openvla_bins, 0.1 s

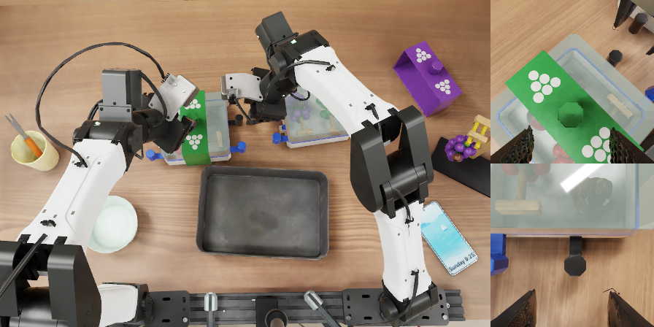R 11 -113 896, -44 33 83, -9 -94 33, 45. L -126 -91 826, 41 -22 88, 77 60 -21, 53. Camera 902, -1 -30 -95

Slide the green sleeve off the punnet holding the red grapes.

126 131 134 127 129 128 117 129 128 134 128 128 128 142
